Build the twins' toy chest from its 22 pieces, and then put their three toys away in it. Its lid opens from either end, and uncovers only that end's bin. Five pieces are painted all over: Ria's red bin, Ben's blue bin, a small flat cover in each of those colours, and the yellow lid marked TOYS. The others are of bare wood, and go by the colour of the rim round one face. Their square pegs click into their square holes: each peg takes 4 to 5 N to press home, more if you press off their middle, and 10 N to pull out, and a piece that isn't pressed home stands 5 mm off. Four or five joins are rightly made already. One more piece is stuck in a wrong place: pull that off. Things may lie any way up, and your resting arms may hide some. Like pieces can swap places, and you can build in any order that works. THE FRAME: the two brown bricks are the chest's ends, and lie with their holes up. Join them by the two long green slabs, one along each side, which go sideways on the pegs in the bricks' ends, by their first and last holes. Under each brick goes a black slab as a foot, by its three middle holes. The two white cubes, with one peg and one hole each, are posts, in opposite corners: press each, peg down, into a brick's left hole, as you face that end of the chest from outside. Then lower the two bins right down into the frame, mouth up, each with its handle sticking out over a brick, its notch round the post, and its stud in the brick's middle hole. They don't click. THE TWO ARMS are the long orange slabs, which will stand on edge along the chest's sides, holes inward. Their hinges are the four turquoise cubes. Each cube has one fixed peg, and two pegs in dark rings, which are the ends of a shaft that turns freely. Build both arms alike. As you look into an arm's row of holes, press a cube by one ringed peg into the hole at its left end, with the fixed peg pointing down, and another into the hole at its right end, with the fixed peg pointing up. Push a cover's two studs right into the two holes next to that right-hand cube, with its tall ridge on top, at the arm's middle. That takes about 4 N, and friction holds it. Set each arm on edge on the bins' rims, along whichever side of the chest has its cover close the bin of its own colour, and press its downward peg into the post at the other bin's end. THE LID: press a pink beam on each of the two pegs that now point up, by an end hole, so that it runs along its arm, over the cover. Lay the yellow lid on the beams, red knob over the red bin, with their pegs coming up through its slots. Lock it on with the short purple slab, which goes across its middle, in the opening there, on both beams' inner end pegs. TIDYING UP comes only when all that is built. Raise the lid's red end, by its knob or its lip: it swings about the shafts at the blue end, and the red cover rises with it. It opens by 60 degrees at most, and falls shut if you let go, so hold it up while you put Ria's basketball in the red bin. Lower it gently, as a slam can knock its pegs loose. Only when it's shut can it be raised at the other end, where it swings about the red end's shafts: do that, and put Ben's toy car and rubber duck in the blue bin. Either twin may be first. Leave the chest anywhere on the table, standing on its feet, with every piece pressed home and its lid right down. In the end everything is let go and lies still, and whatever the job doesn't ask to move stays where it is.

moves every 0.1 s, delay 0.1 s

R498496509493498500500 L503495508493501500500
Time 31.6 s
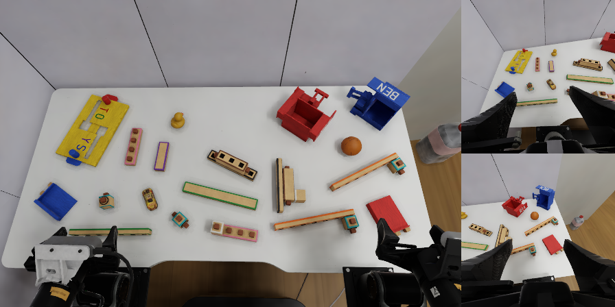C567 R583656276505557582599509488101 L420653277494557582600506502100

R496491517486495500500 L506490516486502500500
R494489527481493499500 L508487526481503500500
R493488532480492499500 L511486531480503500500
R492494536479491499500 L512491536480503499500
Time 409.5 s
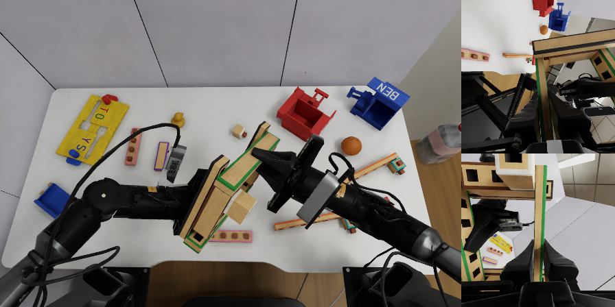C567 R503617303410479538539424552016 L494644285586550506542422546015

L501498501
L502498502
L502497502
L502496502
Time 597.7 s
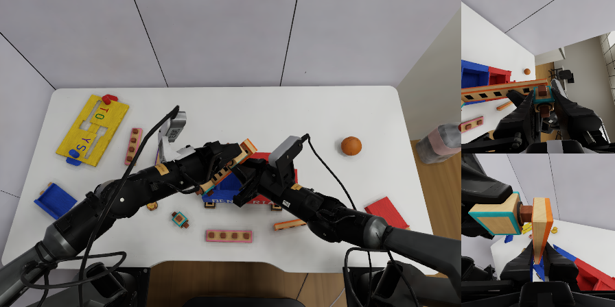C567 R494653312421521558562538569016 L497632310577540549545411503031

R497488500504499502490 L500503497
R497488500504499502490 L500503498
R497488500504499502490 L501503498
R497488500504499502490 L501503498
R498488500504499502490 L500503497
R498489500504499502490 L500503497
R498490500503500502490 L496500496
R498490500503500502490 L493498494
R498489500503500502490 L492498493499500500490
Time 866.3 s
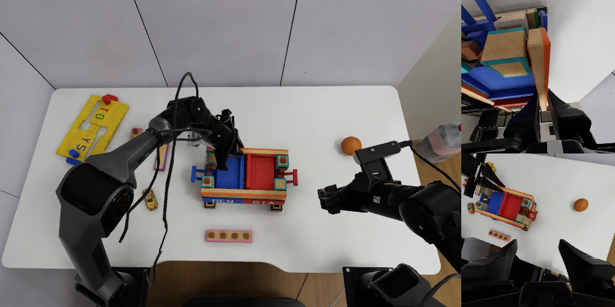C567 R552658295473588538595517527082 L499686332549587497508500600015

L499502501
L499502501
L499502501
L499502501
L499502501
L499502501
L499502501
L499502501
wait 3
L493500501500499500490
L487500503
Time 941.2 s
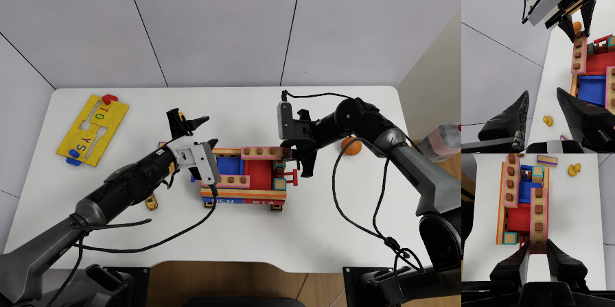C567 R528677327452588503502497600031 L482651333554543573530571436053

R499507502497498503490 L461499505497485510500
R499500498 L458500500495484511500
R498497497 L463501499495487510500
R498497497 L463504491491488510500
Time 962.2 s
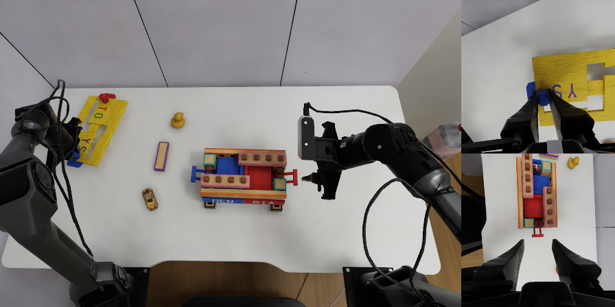C567 R540664312462591515510488599055 L375698337486599500525503597020

R516494478506505494500 L533478499500502492490
R515496482505505496500 L534478500501504493490
R516497483506505496500 L537477501501506493490
R519496481507506496500 L544474501502508492490
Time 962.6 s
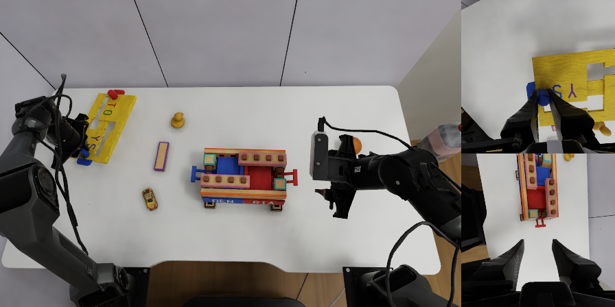C567 R546659304469592525515479597055 L386692336495600500526502597020

R514499487505504497500 L534480500501506493490
R512501490504504497500 L535481500502508494490
R511501491504504498500 L538480501502510494490
R511500490505504499500 L545477502503512494490
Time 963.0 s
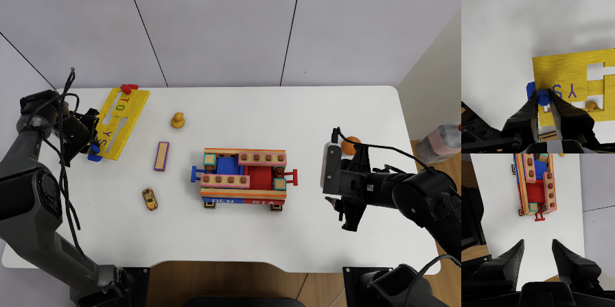C567 R551657300472590533519471594055 L396687337500600501532499595020

R509501493503503498500 L535482501502509495490
R504503496 L536482500503510495490
R501505499 L539481500504512495490
R500505499 L545479500505515495490
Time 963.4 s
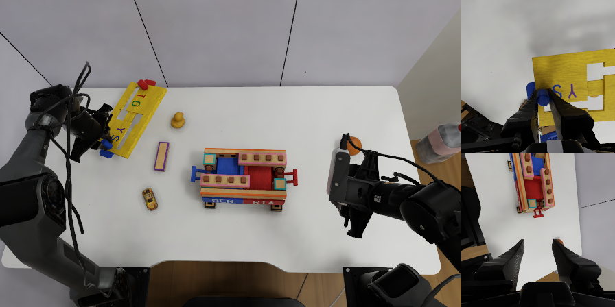C567 R553656298474589538522467592055 L406683339504600503542496591020

R500505499 L549479499505517496490
R500504499 L550481497504518496490
R500504499 L545483496504517497490
R500504499 L545483493504518497490
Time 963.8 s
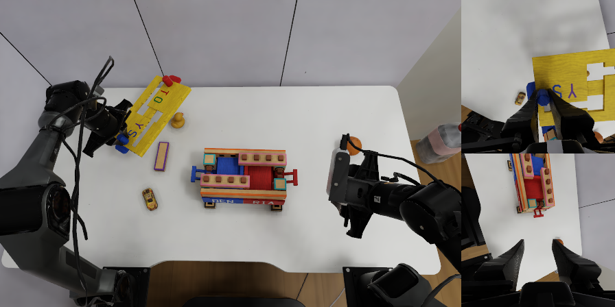C567 R553656298475589538522467592055 L420679340508599507557490582020

R500504500 L546483491504519498490
R500504500 L541485491503517498490
R500504500 L542486489503517499490
R500504500 L543486487503518499490
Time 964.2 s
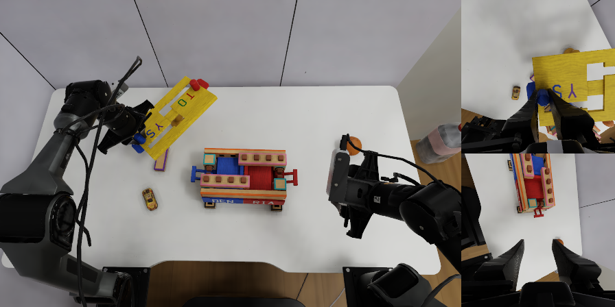C567 R553656297475589537522468592055 L433675339509599508571488569020

R500503500 L536487487503516499490
R500503500 L536487485503518500490
R500503500 L537488483504520502490
R500503500 L530490485503516502490
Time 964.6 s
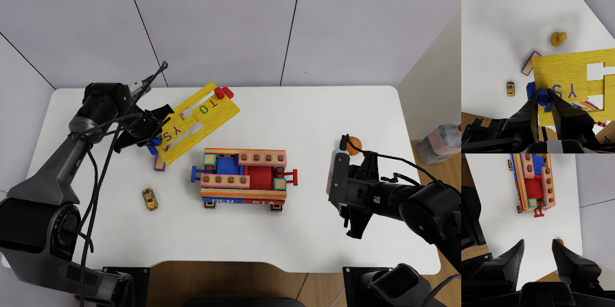C567 R554657297475589537522468592055 L445673336510599509582486555020

R500503500 L531490484504518502490
R500502501 L534491482505519503490
L538491479506523505490
L539491480508524505490
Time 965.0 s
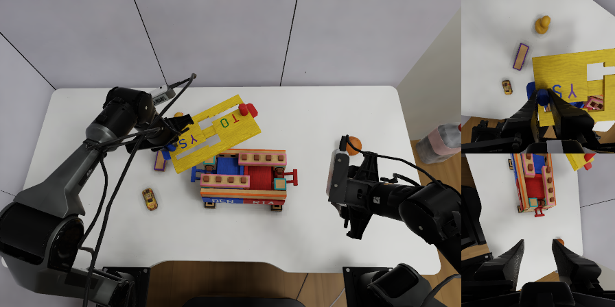C567 R554657297475590537522468592055 L456672331508599509592489538020

L526492487506516503490
L523492489507514503490
L522493489507514503490
L522493489507514503490
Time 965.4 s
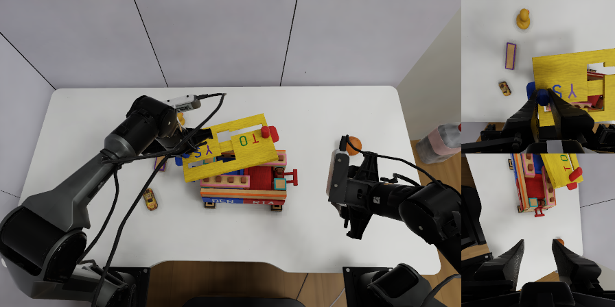C567 R554657297475590537522468592055 L465671327504599513598493518020

L520494490507513503490
L516494492507511503490
L514494493507509502490
L512494494506507501490
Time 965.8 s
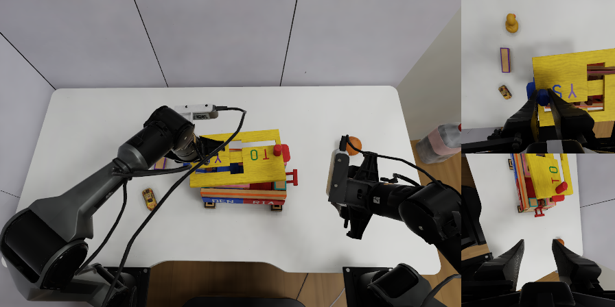C567 R554657297475590537522468592055 L470671324501598518600499504020

L509494496505504500490
L508496497504504500490
L507498497504503500490
L508500497504504500490
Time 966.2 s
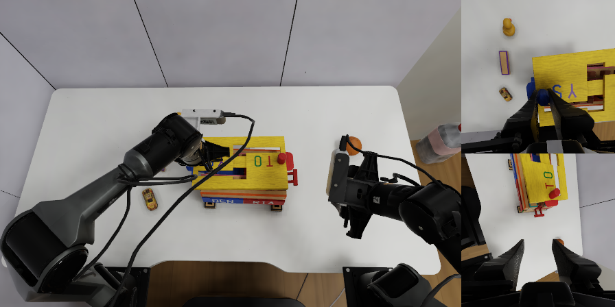C567 R554657297475589537522468592055 L473672323499598521600502498020

L507500497504503500490
L506498498503502499490
L504496499502501498490
L503495499
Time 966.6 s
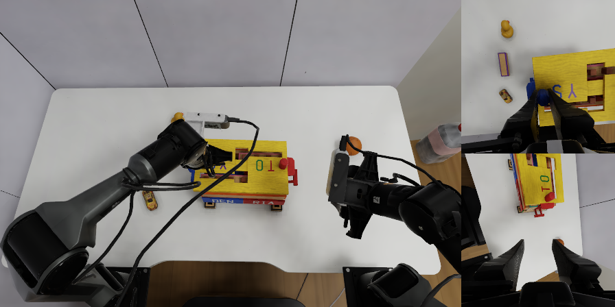C567 R554657297475589537522468592055 L474673322498597524600503495020

L503495499
L503495499
L503495499
L503494499
L503495499
L503496499
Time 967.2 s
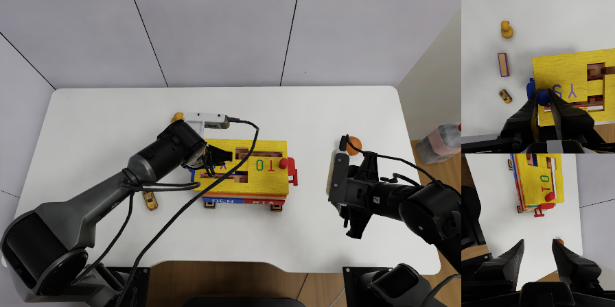C567 R554657297475589537522468592055 L474673322498597524600503495020

L503496499
L503496499
L503496499
L503496499
L502497499
L502497499
L501499499
L501499500
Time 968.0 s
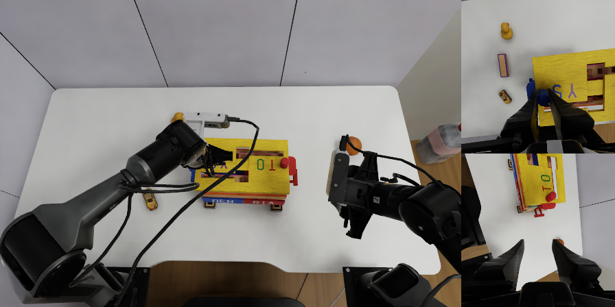C567 R554657297475589537522468592055 L474672322499597525600502495020

hold
L500501500501500499490
L500503501501501498490
L500504501501501496490
L499505501500500495490
L499506501500500495490
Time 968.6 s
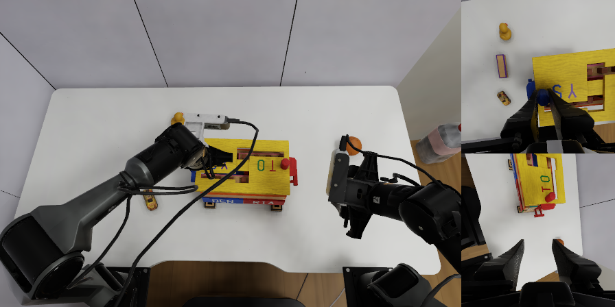C567 R554657297475589537522468592055 L475673322502596526600500494020

L499507502499500495490
L499506502499500496490
L499505502
L499503501
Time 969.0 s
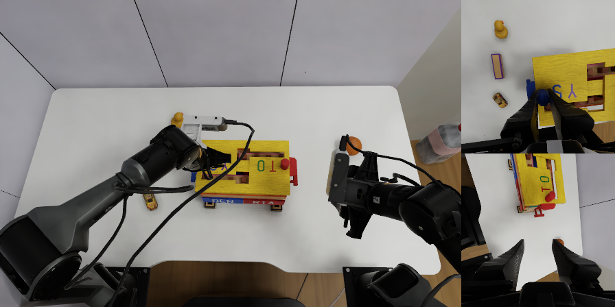C567 R554657297475589537522468592055 L475675322506596526600496493020

L499503501
L499502501
hold
hold
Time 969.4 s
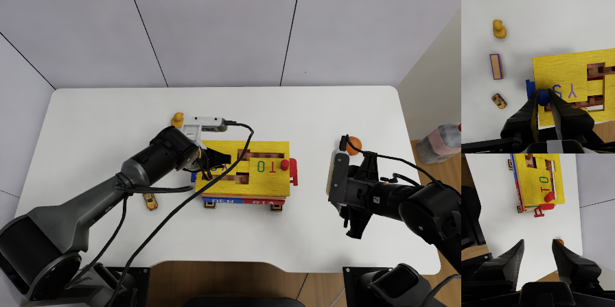C567 R554657297475589537522468592055 L475676322507596526600495493020

hold
hold
hold
hold
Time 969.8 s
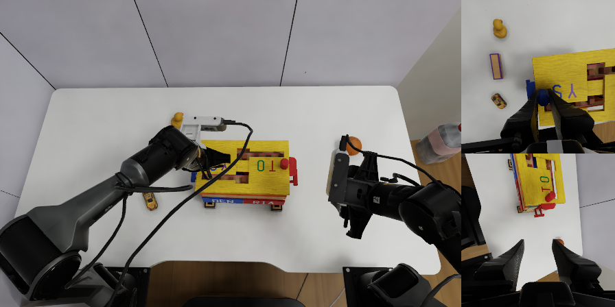C567 R554657297475589537522468592055 L474676322507596526600495494020

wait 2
L500501500
L499502500
L499503500
L499504500
L500503500
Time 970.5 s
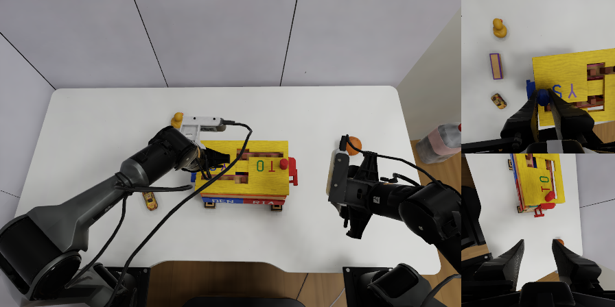C567 R554657297475589537522468592055 L474676322507596526600494494020

L500503500
L500504500
L500505500
L501506500
L503506499
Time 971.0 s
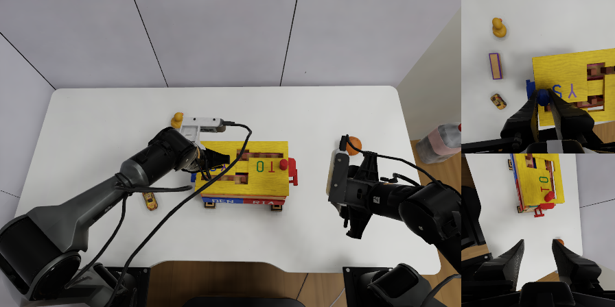C567 R554657297475589537522468592055 L474677322507596526600494494020

L503506498
L503506498
L503506498
L503505498
L503504499499500501490
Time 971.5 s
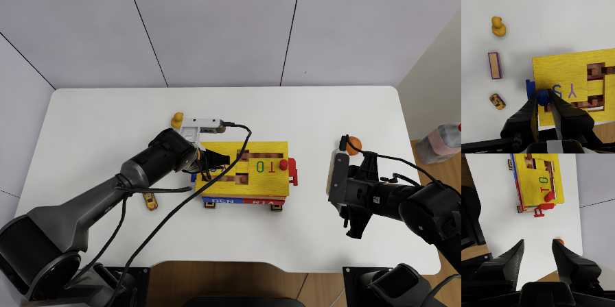C567 R554657297475589537522468592055 L474677322508596526600494494020

L503503499499500502490
L503503499
L503502499500500503490
L502501500500500503490
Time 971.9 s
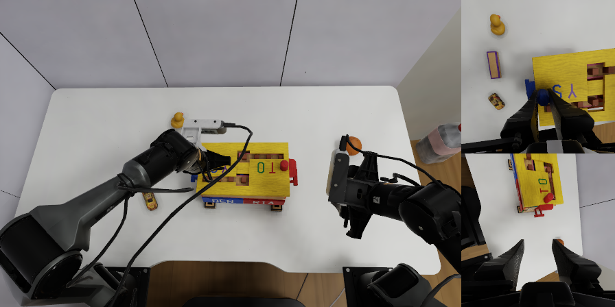C567 R554657297475589537522468592055 L475678322507596525600494494020

L502500500500500504490
L501500500500500504490
L501500500500500504490
L501500500500500503490
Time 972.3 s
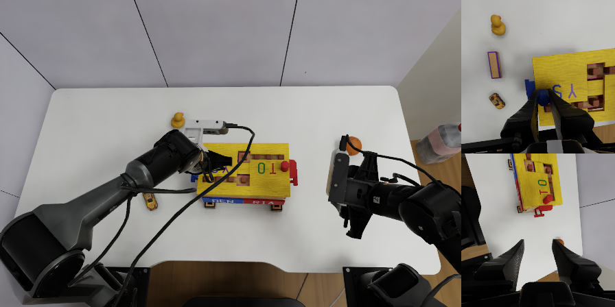C567 R554657297475589537522468592055 L475678322505597526600496494020

L501500500500500503490
L501499500500500503490
L501499500500500503490
L501500500500500503490
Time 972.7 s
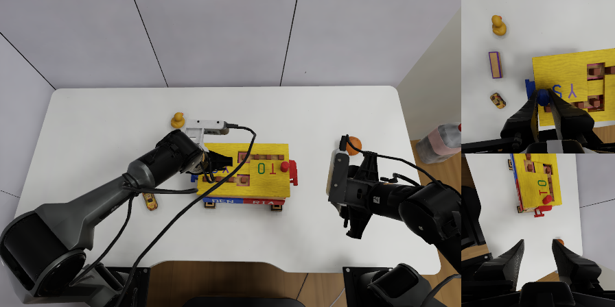C567 R554657297475589537522468592055 L475678322504597526600497495020

L501501500500500504490
L501502501500500504490
L500502501500500504490
L500501501500500503490
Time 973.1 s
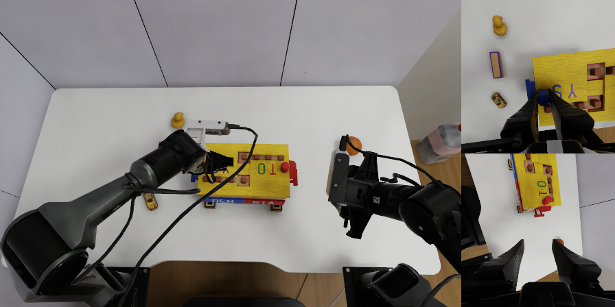C567 R554657297475589537522468592055 L475679322502597526600499495020

hold
hold
hold
L500501501499500503525
L500501501500500502525
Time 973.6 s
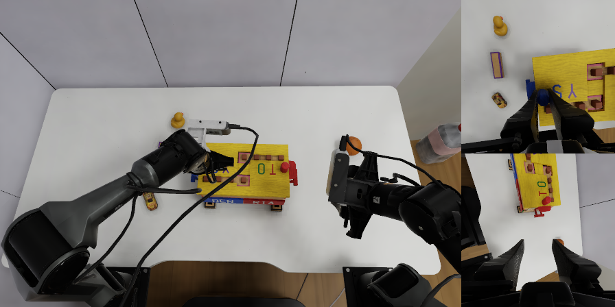C567 R554657297475589537522468592055 L475679322501597526600500495022

L500501500500500501519
L498503498
L498503498
L499503498
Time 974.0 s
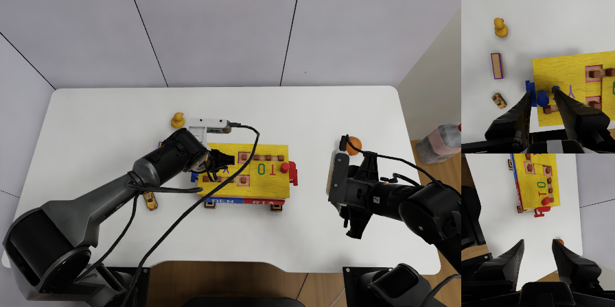C567 R554657297475589537522468592055 L475678323501596526600500495043

L499503498
L498489495
L497475491
L490464506504503497513
L483461520509504493513
L478472532513506492506
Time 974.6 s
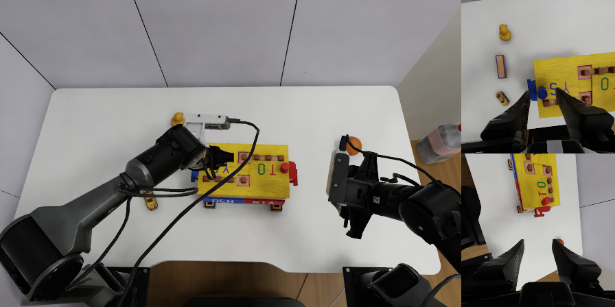C567 R554657297475589537522468592055 L474671323503596529600499494052

L476483537514507492500
L480492531512507494500
L477502527513506496500
L474507526514505497500
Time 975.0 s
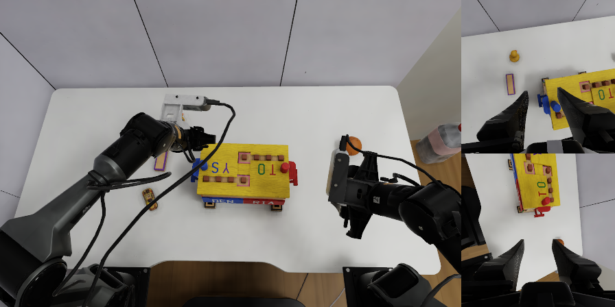C567 R554657297475589537522468592055 L467664335513590543599492488055

L475508524513505498500
L473514522513504500500
L472519519513503500500
L475520515511502501500
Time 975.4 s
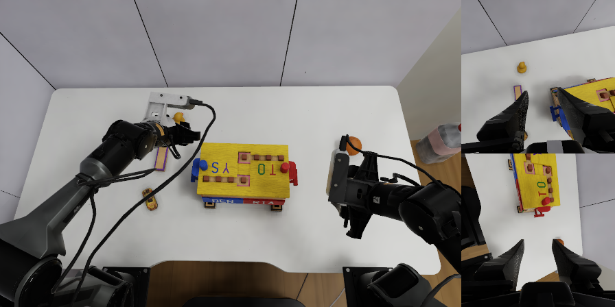C567 R554657297475589537522468592055 L458667342516583554598493482055

L476524511510501501500
L476530507509500501500
L478533504508499502500
L477536500506498503500
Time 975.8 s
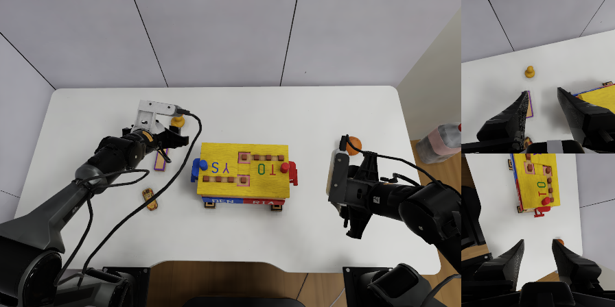C567 R554657297475589537522468592055 L451674346516576563598495480055

L477538497505497503500
L477537496505497503500
L479539492504497503500
L482537489503496503500
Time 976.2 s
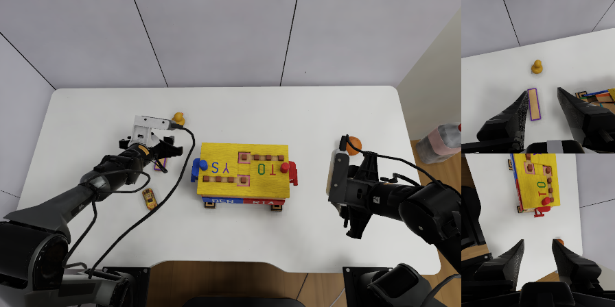C567 R554657297475589537522468592055 L444685345512572568599498484055

L484534488502496503500
L486527489501496502500
L488522490500497501500
L490519490500497501500
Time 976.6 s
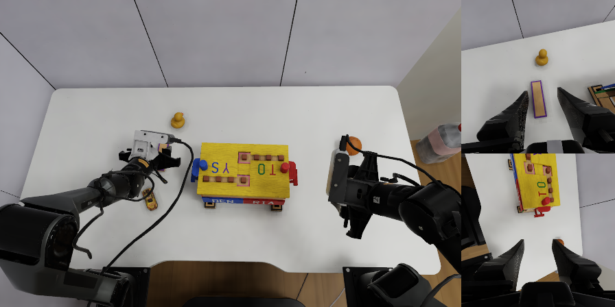C567 R554657297475589537522468592055 L440695342509570571599501487055

L491518490499497501500
L492516491499497501500
L493514491
L494513491
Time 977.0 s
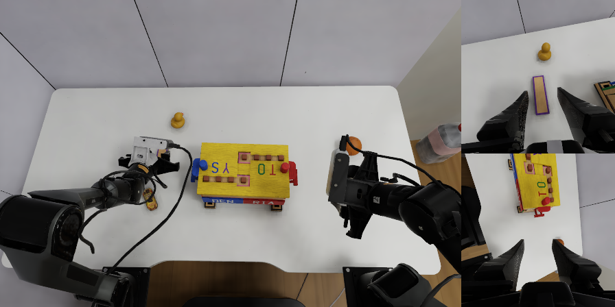C567 R554657297475589537522468592055 L438699340507570571599501489055

L494513491499498501500
L494513491
L494512492
L495509493
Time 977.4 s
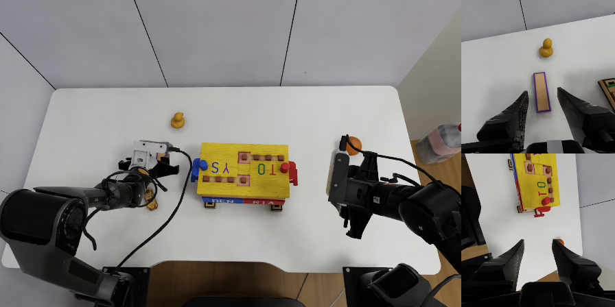C567 R554657297475589537522468592055 L438701339506570571599502490055

L496507494
L497506495
L497506495
L496506494
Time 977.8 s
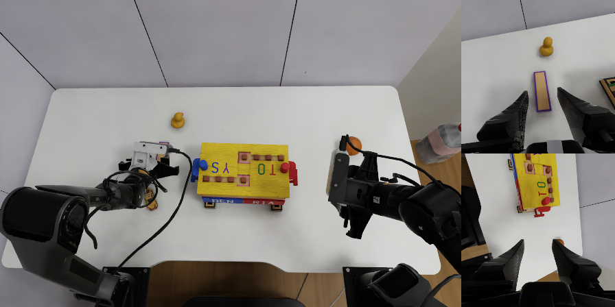C567 R554657297475589537522468592055 L437702339506570572599502490055

L496506494
L497505495
L497505495
L497506494
L496506494
L496506495
L497506494
L497506495
L497505495
L496505495
L497505495
L497505495
L497505495
L496505495
L497505494
L497505495
L497504496
L497504496
L497504496
L497504496
L498510502
L500515507
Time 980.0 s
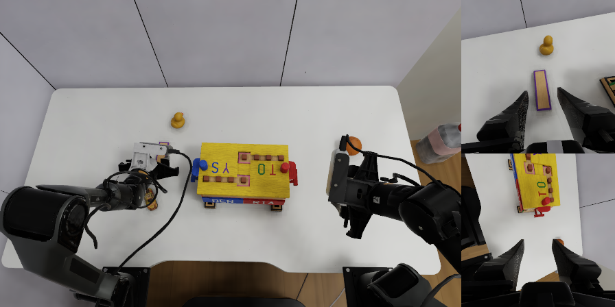C567 R554657297475589537522468592055 L437703338505570571600502490055

L501516510
L501511513
L501505511
L501504510
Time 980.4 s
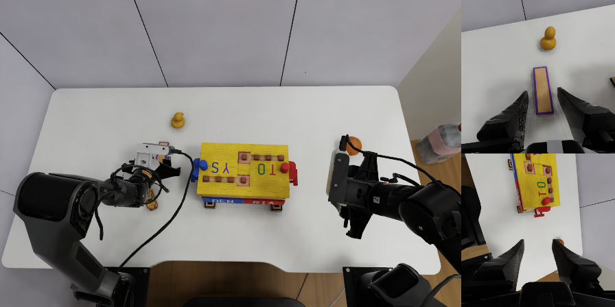C567 R554657297475589537522468592055 L437708340504572570600502491055

L501504510
L501504510
L501504510
L501504510
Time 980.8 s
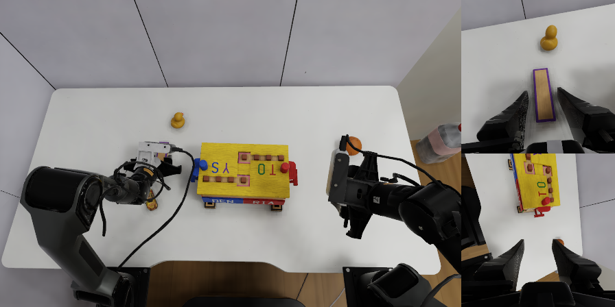C567 R554657297475589537522468592055 L437710342504572570600502491055

L501503509
L500501506501500500460
L500500504501500500460
L500499504501500500460
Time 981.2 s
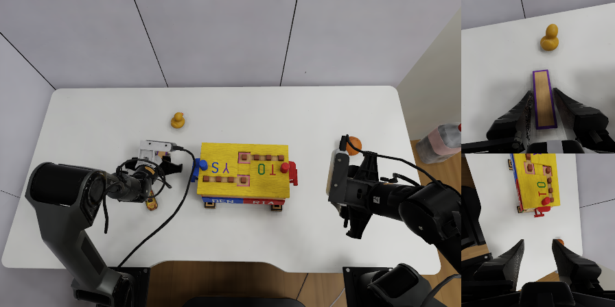C567 R554657297475589537522468592055 L437711343504572570600502491036

L500499504501500500471
L500499503501500500471
L500499503501500500471
L500499503
L500499503
L500499503
L500499503
L500499503
L500499502
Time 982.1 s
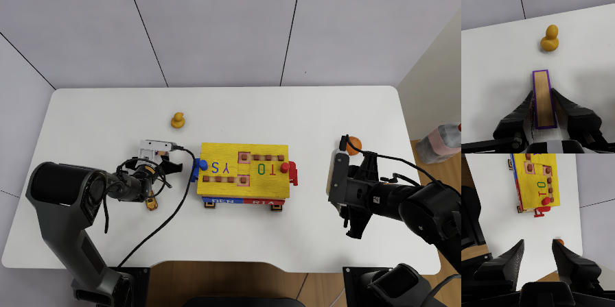C567 R554657297475589537522468592055 L437711344504571570600502491031

hold
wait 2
L500484501500499499490
L500470501500499498490
L503460502498495492490
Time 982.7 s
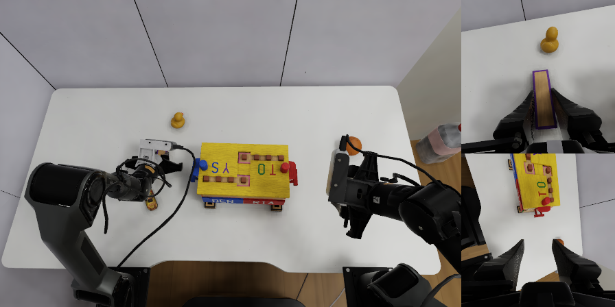C567 R554657297475589537522468592055 L438709344505571570600502491031

L504459503495492486490
L509458503493489482490
L513457503492489481490
L516455501492489483490
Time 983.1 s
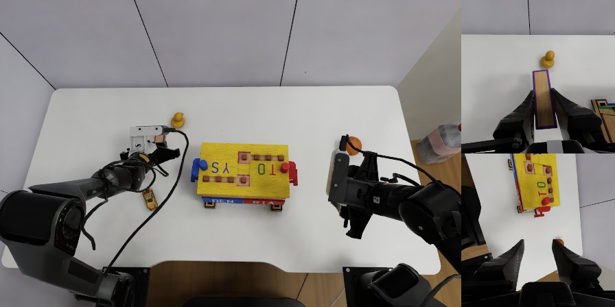C567 R554657297475589537522468592055 L439695347509572569599486501031

L517453500493488485490
L520451498494489488490
L523450496494489490490
L527450494495489492490
